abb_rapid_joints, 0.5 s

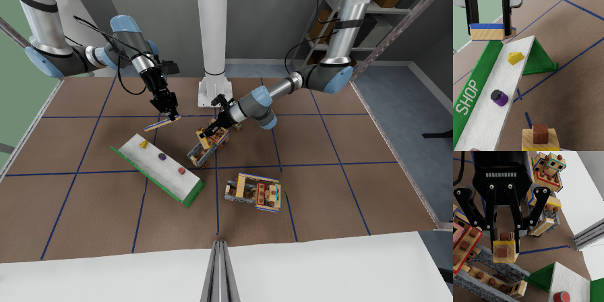R joints 34 -73 129 -72 85 -10, 474 -172 336, 60 35 -72, 80 -28 53, 32. L joints -39 -135 -79 -154 -120 31, 509 -61 250, 12 -78 -62, -80 29 -52, 32. Camera 857 1 809, -41 7 -91, 6 100 5
T_ROB_R: MoveAbsJ [34.0,-73.0,129.2,-72.1,85.5,-10.4], vmax, fine, tool0;
T_ROB_R: g_MoveTo 31.5;
T_ROB_L: MoveAbsJ [-38.8,-135.3,-79.5,-154.0,-120.1,31.3], vmax, fine, tool0;
T_ROB_L: g_MoveTo 31.9;

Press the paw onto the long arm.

T_ROB_R: MoveAbsJ [30.8,-72.0,126.7,-70.7,82.4,-9.5], vmax, fine, tool0;
T_ROB_R: g_MoveTo 0.5;
T_ROB_L: g_MoveTo 0.0;
